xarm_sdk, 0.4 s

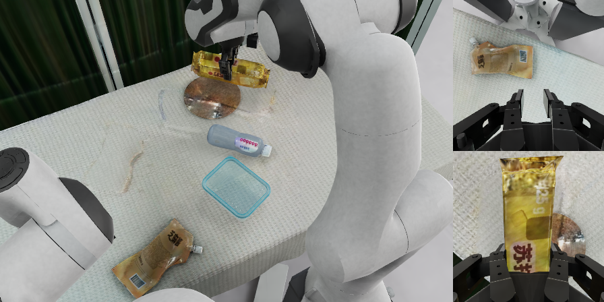R 615 -321 90, -1 0 -100, -72 69 0, 44. L 245 177 194, 3 -9 -100, -32 94 -9, 27. Camera -141 101 981, 49 -26 -83, -48 -88 0
right.set_servo_cartesian([615.1, -320.7, 90.1, 179.8, -0.5, -133.7])
right.set_gripper_position(443)
left.set_servo_cartesian([245.2, 177.5, 193.7, -174.8, 0.2, -161.5])
left.set_gripper_position(270)

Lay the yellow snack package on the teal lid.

right.set_servo_cartesian([615.1, -319.8, 90.9, 179.8, 0.1, -133.8])
right.set_gripper_position(42)
left.set_servo_cartesian([244.9, 176.0, 193.9, -174.7, 0.1, -161.7])
left.set_gripper_position(272)
